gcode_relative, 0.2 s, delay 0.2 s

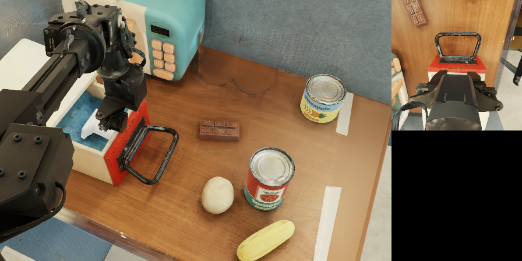R 280 96 113, 1 1 -100, -100 -8 -1, 31. Camera 8 -147 593, 50 25 -83, 44 -90 0

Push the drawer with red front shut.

G91 G1 X1.5 Y-26.4 Z-0.2 A0.0 B0.1 C0.6 S32.0
